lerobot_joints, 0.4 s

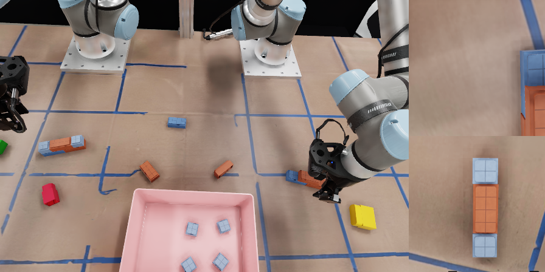R joints 68 -91 116 -115 -90 234, 468 -420 181, 0 0 -100, 97 24 0, 50. L joints -76 -115 -99 -56 90 122, 620 388 90, 0 0 -100, -95 31 0, 50. Camera 812 19 714, -49 6 -87, 2 100 6
{"right_j1.pos": 67.9, "right_j2.pos": -91.2, "right_j3.pos": 116.0, "right_j4.pos": -115.4, "right_j5.pos": -89.9, "right_j6.pos": 234.0, "right_grip.pos": 57, "left_j1.pos": -76.2, "left_j2.pos": -114.8, "left_j3.pos": -99.0, "left_j4.pos": -55.7, "left_j5.pos": 89.8, "left_j6.pos": 122.0, "left_grip.pos": 57}

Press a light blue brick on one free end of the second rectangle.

{"right_j1.pos": 67.9, "right_j2.pos": -91.2, "right_j3.pos": 116.0, "right_j4.pos": -115.4, "right_j5.pos": -89.9, "right_j6.pos": 234.0, "right_grip.pos": 57, "left_j1.pos": -86.9, "left_j2.pos": -129.4, "left_j3.pos": -68.4, "left_j4.pos": -71.8, "left_j5.pos": 90.1, "left_j6.pos": 122.6, "left_grip.pos": 57}
